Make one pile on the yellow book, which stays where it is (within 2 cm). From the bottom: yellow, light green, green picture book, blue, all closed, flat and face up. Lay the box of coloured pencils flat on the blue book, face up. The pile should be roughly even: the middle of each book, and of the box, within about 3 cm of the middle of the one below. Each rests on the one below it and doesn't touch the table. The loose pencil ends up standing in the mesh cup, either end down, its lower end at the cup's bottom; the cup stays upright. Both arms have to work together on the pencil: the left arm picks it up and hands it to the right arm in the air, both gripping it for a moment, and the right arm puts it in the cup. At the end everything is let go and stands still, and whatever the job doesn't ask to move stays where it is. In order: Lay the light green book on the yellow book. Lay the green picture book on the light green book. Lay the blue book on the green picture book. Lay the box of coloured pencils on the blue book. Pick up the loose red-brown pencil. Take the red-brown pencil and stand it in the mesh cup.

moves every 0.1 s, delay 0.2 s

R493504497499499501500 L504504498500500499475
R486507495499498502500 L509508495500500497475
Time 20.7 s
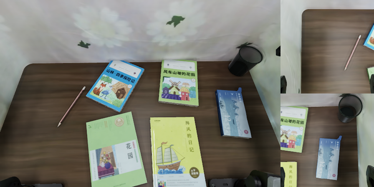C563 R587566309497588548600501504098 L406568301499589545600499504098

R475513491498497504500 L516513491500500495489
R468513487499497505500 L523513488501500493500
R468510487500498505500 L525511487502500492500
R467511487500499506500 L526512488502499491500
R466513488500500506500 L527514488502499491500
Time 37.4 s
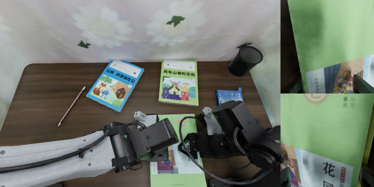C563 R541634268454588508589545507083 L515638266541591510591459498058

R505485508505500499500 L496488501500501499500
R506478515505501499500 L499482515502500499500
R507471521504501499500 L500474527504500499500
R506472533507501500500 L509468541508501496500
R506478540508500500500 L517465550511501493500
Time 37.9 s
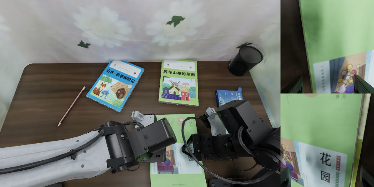C563 R544630268457590506590543504083 L511636267536593509593464499058

R506484541508500501500 L515470550511502494500
R505485545509499502500 L512478550511502497500
R504485549510499502500 L511485550511502498500
R504486550510499502500 L510489550510502499500
R502487536508498502500 L508492537508502500500
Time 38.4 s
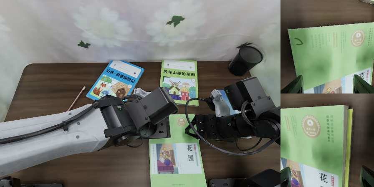C563 R547628283458590512591542501083 L516625285543588520590457495058

R503487536508498502500 L509491539509502499500
R504486542509499502500 L511491543510502498500
R505486551510500502500 L512490552511501497500
R504486537508500502500 L509492540508501498500
R504487537508500502500 L508493540509501498500
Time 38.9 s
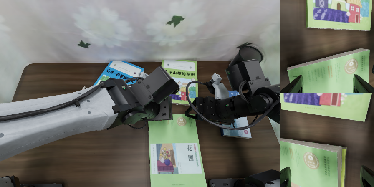C563 R548628297457589518590543502083 L519624299544585528590457491058

R505486543508500502500 L511493544510502498500
R507486551509501502500 L511493553511501498500
R505487538508500502500 L507495541508501499500
R505487537508500502500 L507496540509501499500
R506487542508500502500 L510496544510501498500
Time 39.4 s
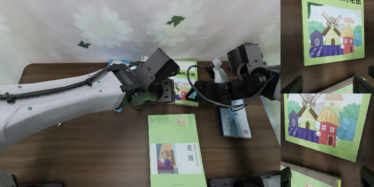C563 R550627311457587523590544502083 L522623313546582535589456487058

R508487552509501502500 L510497552511501497500
R506487538507501501500 L505499541508501499500
R506489536507501501500 L504502539508501500500
R506489536507501501500 L507502538508501499500
R508491539506501501500 L507503539508501499500
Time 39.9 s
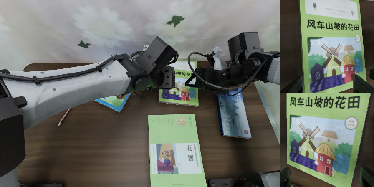C563 R551627322456586527589545503083 L524624325547578542588456483058

R507490532506501501500 L503503534507500499500
R506493526505500501500 L502505528506500500500
R505496520503500501500 L502506523504501500500
R505497518 L502507521503501501500
R505496517 L501506519503500500500
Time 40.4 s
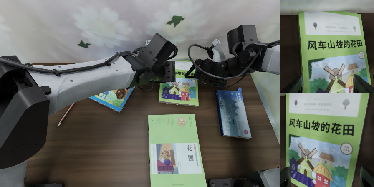C563 R553629331456585529589546501083 L526628334548575546588456480058

R505494517503500500500 L501504518503500500500
R504492516504500500500 L501501516503500500500
R504494513503500500500 L501502515
R505496511 L500504514
R505498510502500500500 L499506513502500500500
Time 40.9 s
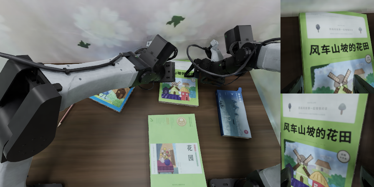C563 R553631333456585528589546501083 L527631336547576546588458479058

R505496511 L498505512
R505493511 L498503512
R505491511503500500500 L498502512
R504490511504499500500 L499501512
R504490511504500500500 L499501512
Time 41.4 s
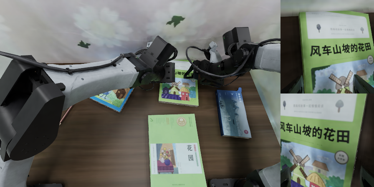C563 R553633333456586526589546500083 L527632336547575546588458479058

R504491511503500500500 L499501512
R504492509 L499500510
R502496505 L500497506
L502496503
L502497501
L502499500
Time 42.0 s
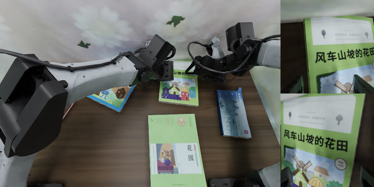C563 R554631336456585529589546501083 L526633339547575547588458479058

hold
hold
hold
R501502499500499500482 L501503498499500500514
R501504498499499500482 L503506496499500500514
R502506497499499500492 L504507495499500500507
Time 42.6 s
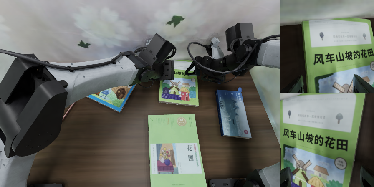C563 R554631336456585529589546501074 L526632340547575547588458479065

R502507497 L504509494
R502506497 L504509493498500501500
R502508496498500500500 L502511493
R502510496 L502512493497499501500
R502511496497500500500 L503510493
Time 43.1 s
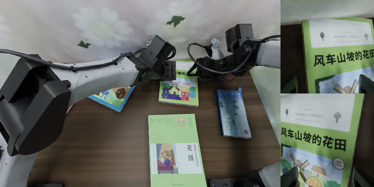C563 R554632336456585528589546502066 L527635340547575547588458479072

R501511496 L502511493
R501511496498500500500 L502511493497499501500
R501510496498500500500 L501512492497499502500
R501510495497500500500 L501513492497500502500
R501511495 L501513492497500502500
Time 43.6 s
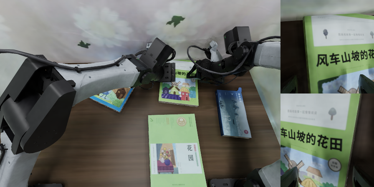C563 R555635335456586525589546500066 L527638340546576546589459479072

R501510495498500500500 L501511492497500502500
R501511495497500500500 L501513492497499502500
R501512495497500500500 L500515491496499502500
R501512495497500500500 L500517491496499503500
R501513494497500499500 L499520490496500503500
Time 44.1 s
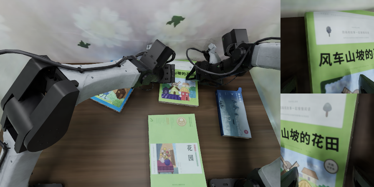C563 R555638334455587523589546499066 L527639340546576546589459480072

R500500500500500500500 L500500500500500500500
L500500500
hold
L502501497
R499507499498500500484 L503510494499501501475
R497513498497500501484 L504520491497501501475
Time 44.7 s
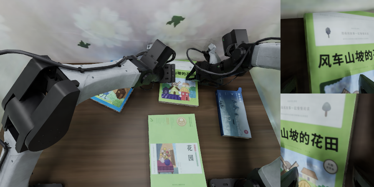C563 R555638334455586522589546499066 L527639340546576546589459479072

R493510497497499502492 L507519490497502501488
R488507496498498503500 L510514488497503500500
R485505496498498504500 L514512484496504499500
R482504495498497505500 L518511481496505498500
R478500496499496507500 L522506478496506497500
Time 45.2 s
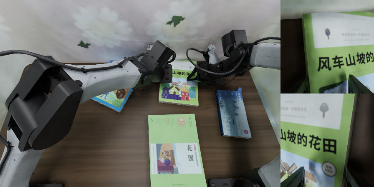C563 R555639335454586522588547499050 L528640341546575547589459479048

R475497495500495508500 L527501475495508495500
R473492492500495509500 L531493472494509492500
R471487488501494510500 L534486469492510490500
R471484483502494510500 L533483465488510489500
R470481478503494510500 L533479461484510488500
R468479475503495510500 L530474461482510488500
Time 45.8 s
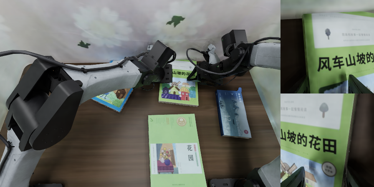C563 R555639334454586522588547498050 L528640340546577545589459481048

R467478477504495510500 L527468462482510487500
R464472484504495511500 L524456468487510486500
R462467490504494511500 L522443473492509485500
R460461496505494511500 L519440475495509486500
R461458500505494511500 L519438477498509486500
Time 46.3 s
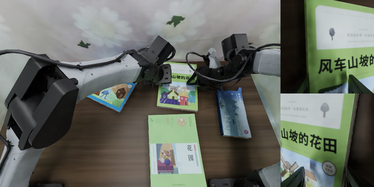C563 R553637329455586522588547498050 L526640336545583533589457487048

R464458505507495511500 L521439480500509485500
R462457505507495511500 L519439479500510485500
R460457501506495511500 L517441476499511487500
R461459499505494511500 L518446473498511487500
R464462498505494510500 L520451472499511487500
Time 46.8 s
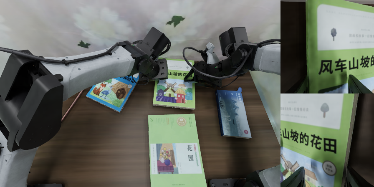C563 R548630329454586523588548499050 L521633336544584531589457490048

R466465498505494510500 L522455471499510487500
R466466497505493511500 L521457470498510488500
R466466497506493511500 L521458471497510488500
R467467498506494511500 L522460472498510488500
R469468498506494511500 L524461473498510487500
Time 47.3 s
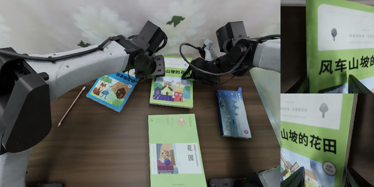C563 R545627329454586522588547499050 L518629336544584531590457490048

R471469498506494511500 L525463473498510487500
R471470499506494511500 L526464472498511487500
R471470498505494511500 L526464472498511487500
R471471498505494511500 L526464472498510488500
R471470499506493511500 L526464472498510488500
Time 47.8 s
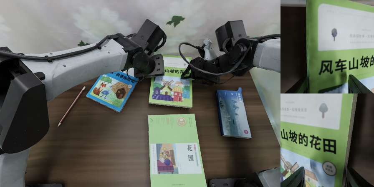C563 R544626329454586522588547499050 L517629336544584531590457490048

R471471499506493511500 L526464473499510488500
R471471499506493511500 L526464473498510488500
R470474487504493511500 L523463465498509488500
R470477476502492510500 L521461458498507488500
R471478465502492510500 L522463448498506488500
R475484456501492510500 L525465442498505488500
R478487454500492510500 L526468439498504488500
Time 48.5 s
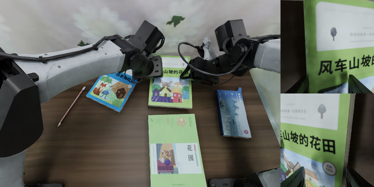C563 R543624325453585523588548501050 L516628331544584530589456491048

R478488454501492510500 L525469439499503488500
R478488455501492510500 L524469441499502488500
R478488455501492510500 L523469442499502488500
R478489456501492510500 L522469443499502488500
R479490455501492510500 L521470443498502488500
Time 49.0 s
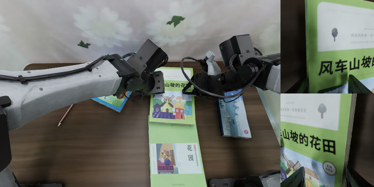C563 R543624310453586521588547503050 L516628316543584532590456493048

R480490454500493510500 L521471443498502487500
R481491454500493510500 L522472444498501487500
R481492455499493511500 L521472445498501487500
R481492455499493511500 L520472446498500487500
R481493455499493511500 L519472447498500486500
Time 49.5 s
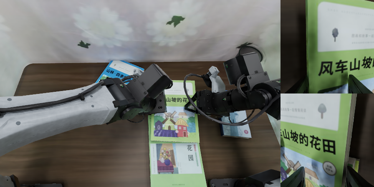C563 R544624295453586520588547507050 L516628300542584534590457496048

R482493455499494511500 L519472448499500486500
R482493455498494511500 L519472448498499486500
R483494456497494510500 L519473449498499486500
R483496458497494510500 L518474451498499486500
R484498459497494511500 L518475453498499486500
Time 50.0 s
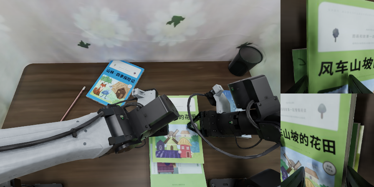C563 R544624280453586519588546510050 L516629284541584536590457499048

R484501463497494511500 L518477457498500486500
R484503466497494510500 L518479461498501486500
R484504474497494510500 L517484469497502488500
R485503481498495510500 L517487475497502489500
R485502486498495510500 L518487480497503489500
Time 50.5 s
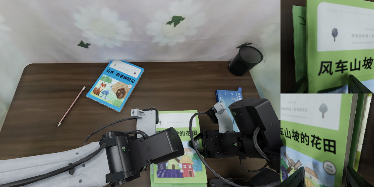C563 R544626270452586517588547512050 L516631273540584538590457500048

R485501488498495510500 L517490483497503490500
R484500490498494509500 L517492485497503491500
R484499491498494509500 L516494485497503491500
R484499491499494510500 L515496485497503492500
R483498492499494510500 L515497485497503493500
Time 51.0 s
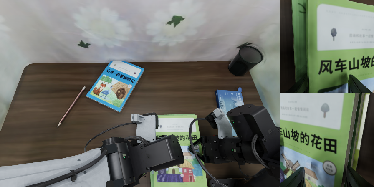C563 R544629267452586516588546511050 L517633271540584537590456500048

R483498491498494510500 L515496485497503493500
R483499491498494510500 L515498485496503493500
R483499491498494510500 L515499485496503493500
R483499491498494510500 L515499485496503493500
R483499491498494510500 L515499485496503493500
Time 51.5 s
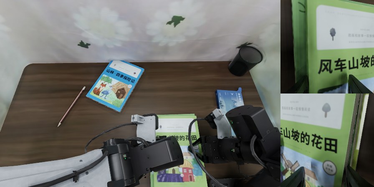C563 R544630267453587517588546511050 L517634271540583538590456500048

R483499491498494510500 L515499485496503493500
R483499491498494510500 L515499485496503493500
R483499491498494510500 L515499485495503493500
R483499491498494510500 L515499485495503492500
R483499491498494510500 L515499485495503492500
R483499491498494510500 L515499485495503493500
R483499491498494510500 L515499485495503493500
R483499491498494510500 L515498485495503493500
R485497493500494509514 L513497486495503493514
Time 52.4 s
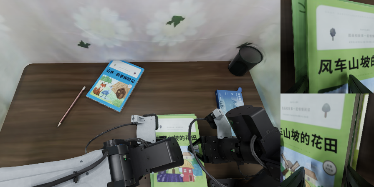C563 R544630267453587517588546511050 L517634271540583539590456500048

R486495495501495509514 L512496487496503494514
R492493499502497505506 L506495489497502496506
R498492503503499502500 L500494491497501499500
R502491504503499500500 L497491493
R505490504503500499500 L494488494498500500500
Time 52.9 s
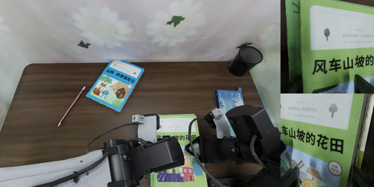C563 R543629267450585516587548512064 L518633271543582539589454500061

R506492503503500499500 L493487495
R506494502502501499500 L495485496
R498486511501502499500 L488480508502501498500
R491479520501504500500 L478477518503503499500
R491482518501504500500 L480481516503504499500
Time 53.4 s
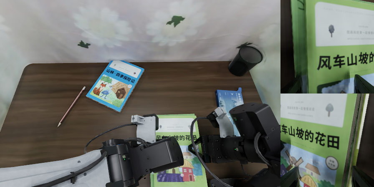C563 R544626268452586516588547512064 L517632270541583537590456500061

R487489521501506500500 L474491520505505501500
R482491527501508500500 L470500521506508503500
R477488534502509500500 L465501527507508503500
R477491534501510500500 L466498529508510502500
R476492535501511500500 L468497528508511501500
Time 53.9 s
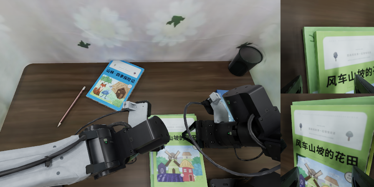C563 R537621278452586516588548507063 L509628282544580541589455494061

R475492536501511501500 L468499527508512502500
R484494524501509500500 L477500514505510502500
R483495524501509500500 L478500513505510502500
R478495528502509501500 L476499517506511501500
R472495535502510501500 L470498525507510501500
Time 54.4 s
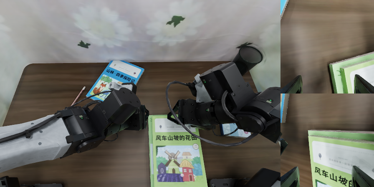C563 R528619289453586519588548498063 L500627295547576544588456482061

R483496523502508500500 L478499514505509501500
R482497523502508500500 L480499512505510501500
R477497527502509501500 L478499515506511500500
R471498534502510501500 L472500523507511500500
R481498523502508501500 L480503511505509501500
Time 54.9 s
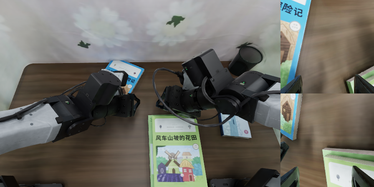C563 R518619300454586522587549491064 L491626308550572548586458472061

R480499523502508501500 L482505509504511502500
R476499526502509501500 L480508512504511502500
R469501532502510501500 L473509522505510502500
R480500521502508501500 L484506512503509501500
R479501521502508501500 L487502513504511500500
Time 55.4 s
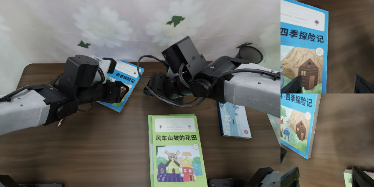C563 R508620311454585525585550484063 L481626320553568551585462463061

R475501525502509501500 L487496521507511499500
R468503531502510502500 L481494530509511499500
R479503520502508501500 L488495519507509499500
R480505519502508501500 L490495517506510499500
R479505519502508501500 L491496517506510498500
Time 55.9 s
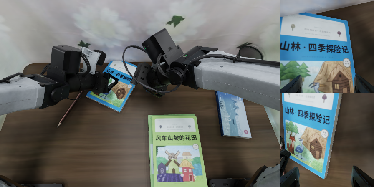C563 R498623320455585528583551478063 L472628330556566551582465455061

R477507520502508501500 L487497520506509498500
R482507515501507500500 L490498514505508499500
R487507512501506499500 L495500509503508499500
R491507509501505499500 L498502505502507499500
R493509506501504498500 L498505503500506499500
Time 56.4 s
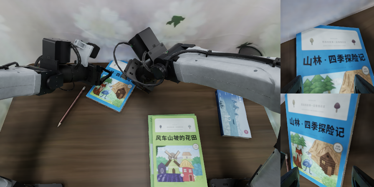C563 R491626326456585530581552472063 L467628338559563550579468447061

R495509504501504498500 L498505501499504499500
R494508504501504498500 L498503501499503498500
R495504504502503499500 L499501499499503498500
R496504503502503499500 L500503497499503499500
R498505502501502499500 L501504497498502499500
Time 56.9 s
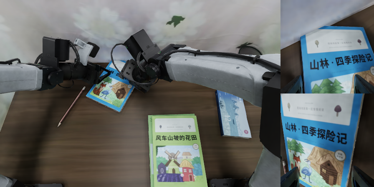C563 R490630328458586529581550470063 L465631340561563548577468444061

R498507501501502498500 L501505496498502499500
R498505501 L501503497
R497501502502502499500 L501500497
R497499502502502500500 L501498497
R497499502502502500500 L501498497
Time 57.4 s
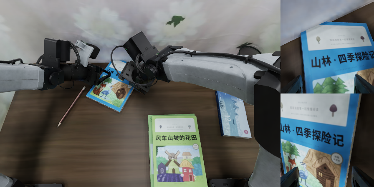C563 R490632327459587528582548469063 L465633340561564547576468444061

R498499502502502499500 L501498497
R498499502502502499500 L501498497
R498499502 L500498498
L500498498
L500499498
hold
